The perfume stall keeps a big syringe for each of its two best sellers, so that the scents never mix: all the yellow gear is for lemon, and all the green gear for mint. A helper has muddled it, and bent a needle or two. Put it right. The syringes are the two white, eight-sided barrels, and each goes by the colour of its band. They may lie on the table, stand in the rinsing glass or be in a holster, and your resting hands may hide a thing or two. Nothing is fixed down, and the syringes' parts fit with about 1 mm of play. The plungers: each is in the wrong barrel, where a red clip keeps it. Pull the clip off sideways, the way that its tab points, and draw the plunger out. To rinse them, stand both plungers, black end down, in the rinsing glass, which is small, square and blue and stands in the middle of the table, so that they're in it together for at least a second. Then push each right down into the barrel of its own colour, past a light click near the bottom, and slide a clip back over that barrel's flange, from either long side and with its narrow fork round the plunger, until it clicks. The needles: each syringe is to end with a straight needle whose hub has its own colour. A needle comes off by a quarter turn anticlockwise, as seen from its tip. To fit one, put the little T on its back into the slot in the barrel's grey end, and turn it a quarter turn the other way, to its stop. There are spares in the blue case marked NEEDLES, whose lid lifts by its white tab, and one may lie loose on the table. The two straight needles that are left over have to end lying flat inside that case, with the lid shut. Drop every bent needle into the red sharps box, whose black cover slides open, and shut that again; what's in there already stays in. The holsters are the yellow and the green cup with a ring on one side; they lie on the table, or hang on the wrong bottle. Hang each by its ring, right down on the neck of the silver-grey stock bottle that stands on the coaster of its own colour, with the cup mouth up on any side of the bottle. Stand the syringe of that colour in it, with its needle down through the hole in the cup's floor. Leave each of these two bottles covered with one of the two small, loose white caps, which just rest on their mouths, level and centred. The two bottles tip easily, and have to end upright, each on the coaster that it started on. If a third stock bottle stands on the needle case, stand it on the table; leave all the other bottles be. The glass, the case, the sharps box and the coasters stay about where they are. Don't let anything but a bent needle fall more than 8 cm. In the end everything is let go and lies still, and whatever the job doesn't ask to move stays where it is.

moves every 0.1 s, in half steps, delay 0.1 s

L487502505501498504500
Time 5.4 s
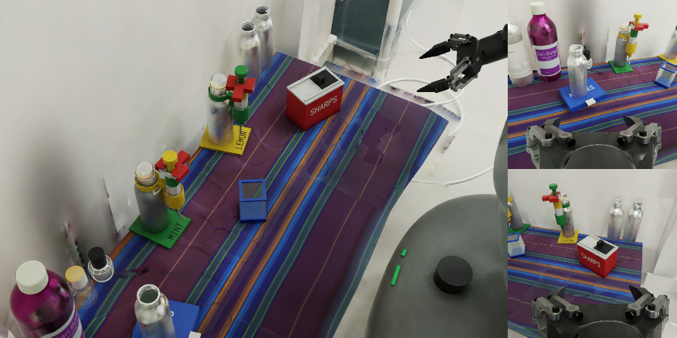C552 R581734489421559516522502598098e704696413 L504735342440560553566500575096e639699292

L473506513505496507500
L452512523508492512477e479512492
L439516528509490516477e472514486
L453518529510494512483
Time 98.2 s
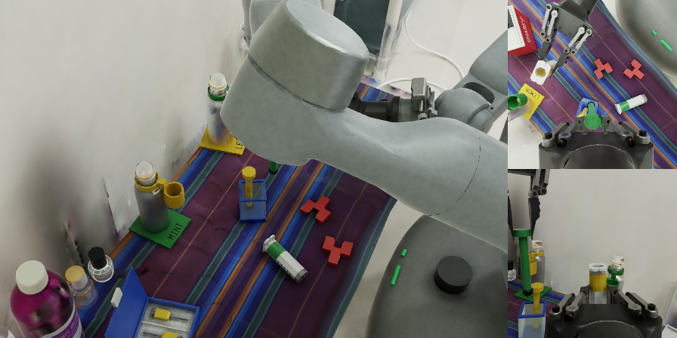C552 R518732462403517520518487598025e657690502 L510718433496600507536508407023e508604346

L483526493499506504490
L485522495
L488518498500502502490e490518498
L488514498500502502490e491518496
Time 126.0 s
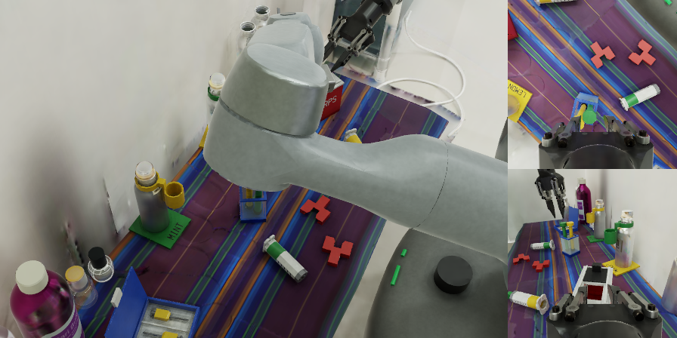C552 R537747508437539433428503570031e640662516 L506738431489599506531509405035e503618350

R495492476506508491500
R491498484513512488500
R490488480512510492500e544480495
R496492481509508494500e536490495
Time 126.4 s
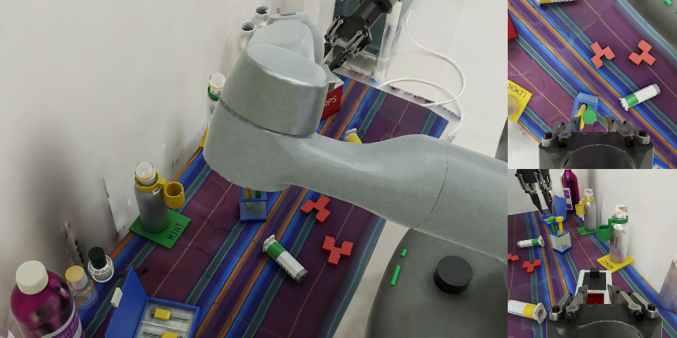C552 R535746505435548441435504576031e648656516 L506738431489599506531509405035e503618350

R496490489505504497500
R496490491504502499500
R493496494507504497500
R494494491509506498500
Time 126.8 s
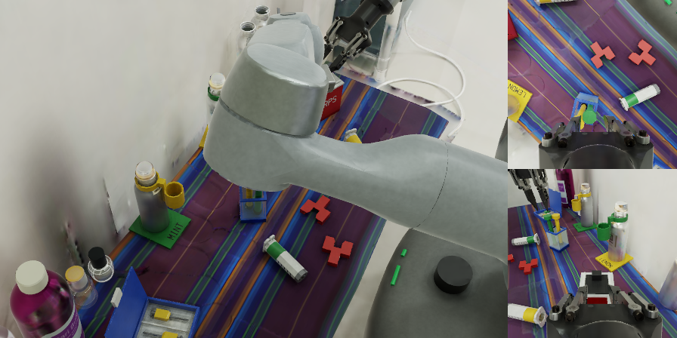C552 R534745503435553446438503578031e652654515 L506738431489599506531509405035e503618350

R494494491509506498500
R494494491509506496500
R495494493504502499500
R499494494
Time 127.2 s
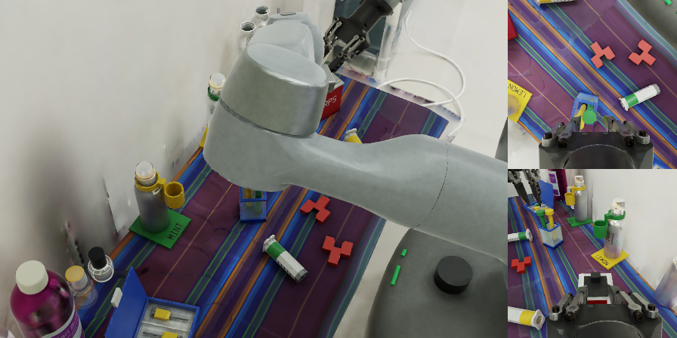C552 R532745501434558452441500581031e655652515 L506738431489599506531509405035e503618350

hold
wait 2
R498504500
R493508496
R484514489
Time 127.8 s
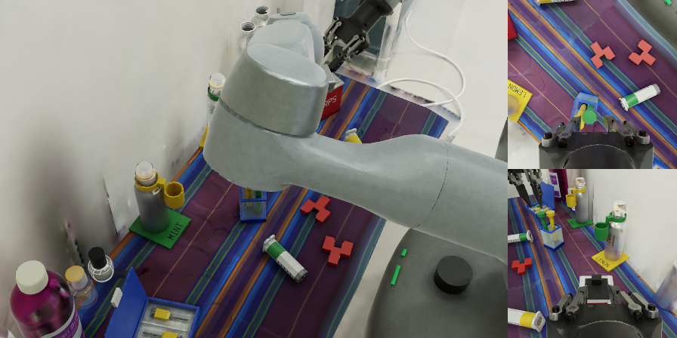C552 R532744501434557452441499581031e654652515 L506738431489599506531509405035e503618350

R478520479500500498500
R474522476
R474522476
R481520482
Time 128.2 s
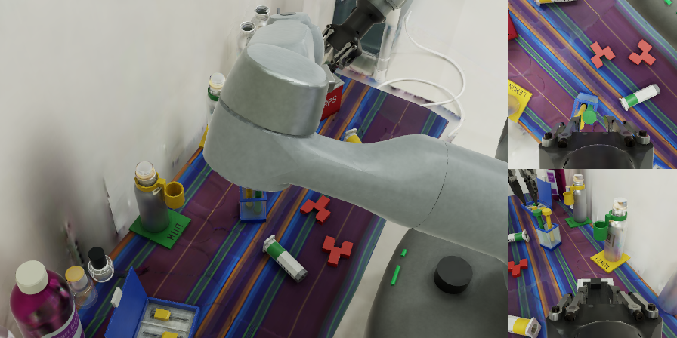C552 R528748498434558453441499581031e651654515 L506738431489599506531509405035e503618350

R487516485
R491508492500500500470
R497504495500500500470
R498502498500500500479
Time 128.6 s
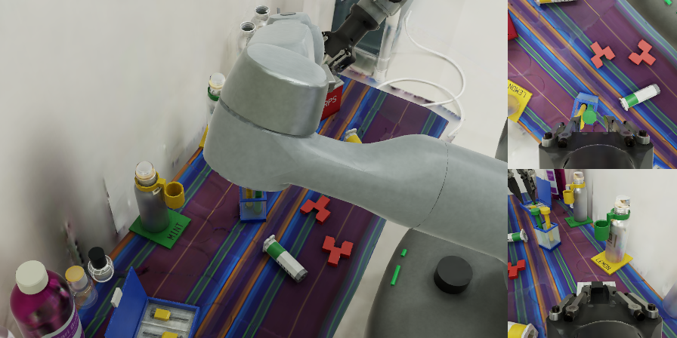C552 R525750496434558452441499581020e648655516 L506738431489599506531509405035e503618350

R500502498500500500483
R500502498500500500483
R500502498500500500483
R504502501
R507502506
R518502514
R527502520
